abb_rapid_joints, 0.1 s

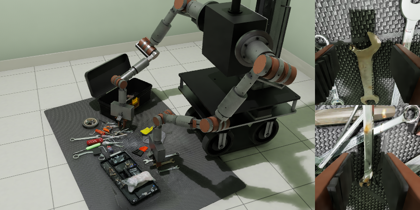R joints -66 71 64 -56 32 66 -26, 492 -297 41, 10 9 -99, 72 -69 1, 26. L joints -114 -102 153 -47 -18 68 -68, 396 88 37, 1 0 -100, 0 -100 0, 50. Camera 871 1412 1381, -28 -78 -56, -94 34 0
T_ROB_R: MoveAbsJ [-65.5,71.3,64.0,-55.9,32.5,66.0,-26.0], vmax, fine, tool0;
T_ROB_R: g_MoveTo 25.8;
T_ROB_L: MoveAbsJ [-114.2,-101.7,152.6,-47.4,-17.6,67.8,-67.7], vmax, fine, tool0;
T_ROB_L: g_MoveTo 49.6;

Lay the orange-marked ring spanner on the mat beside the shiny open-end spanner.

T_ROB_R: MoveAbsJ [-65.5,72.2,64.3,-52.9,32.2,63.5,-27.3], vmax, fine, tool0;
T_ROB_L: MoveAbsJ [-112.8,-100.8,149.1,-55.9,-15.0,75.4,-67.6], vmax, fine, tool0;
T_ROB_L: g_MoveTo 48.7;
